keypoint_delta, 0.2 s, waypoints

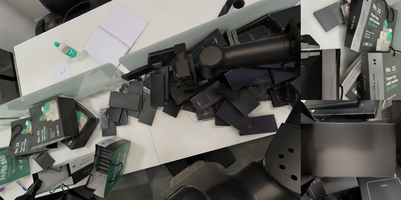R 48 699 144, 9 99 -9, 99 -8 13, 89. L -747 663 -384, -17 83 52, 95 0 31, 7. Camera 877, -18 98 9, 98 18 0

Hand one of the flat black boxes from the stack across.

R502486493505499502495500500 L500500499529498512472498493
